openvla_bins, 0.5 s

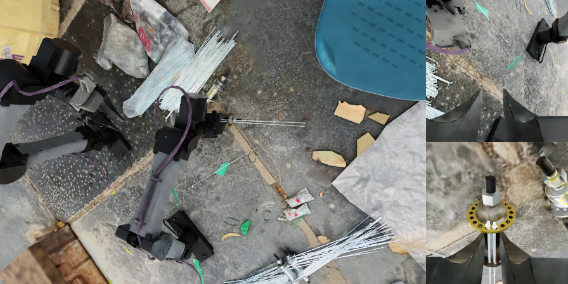R 31 -71 766, 33 -29 90, -5 -96 -29, 16. L -254 -51 654, 80 49 35, -40 87 -30, 25. Camera 758, -35 22 -91

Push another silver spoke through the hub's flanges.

128 128 128 129 128 127 0 128 128 128 128 128 128 78
